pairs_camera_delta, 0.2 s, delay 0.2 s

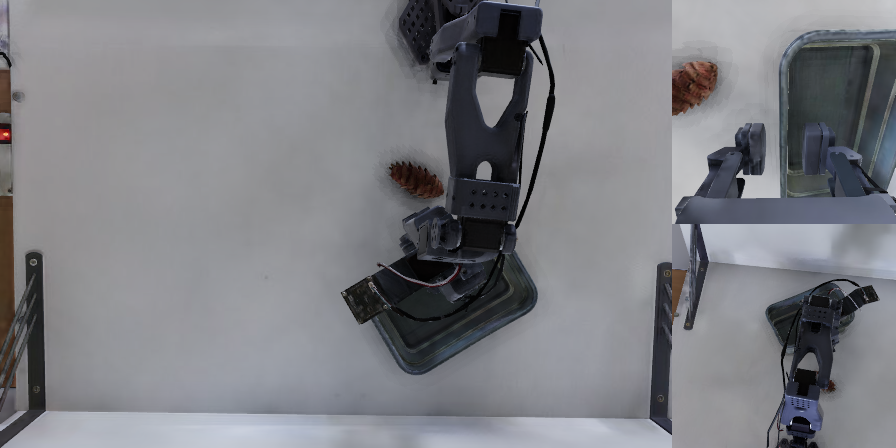R 100 39 682, -7 17 98, 51 85 -11, 31. Camera 729, 1 7 -100

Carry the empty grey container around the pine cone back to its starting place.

position x=+1 y=-2 z=-55 rotation rx=-1.2 ry=-0.2 rz=+0.3 grip=+29
